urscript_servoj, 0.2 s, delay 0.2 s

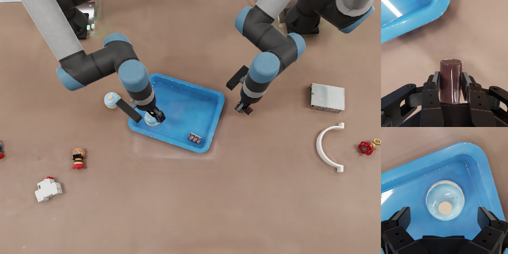R joints -153 -66 104 -129 -90 69, 457 -142 75, 0 0 -100, -67 -74 0, 85. L joints -230 -72 116 -134 -90 84, 435 219 62, 0 0 -100, -73 69 0, 28. Camera 797 14 949, -30 -1 -95, 2 100 -1
servoj([-2.6679, -1.1459, 1.8220, -2.2443, -1.5747, 1.2037]) # right
rq_move(0) # right
servoj([-4.0090, -1.2600, 2.0195, -2.3319, -1.5721, 1.4610]) # left
rq_move(172) # left

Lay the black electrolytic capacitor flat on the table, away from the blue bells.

servoj([-2.6707, -1.0678, 1.8574, -2.3574, -1.5739, 1.2010]) # right
servoj([-4.0107, -1.2098, 2.0397, -2.4016, -1.5723, 1.4595]) # left
rq_move(255) # left
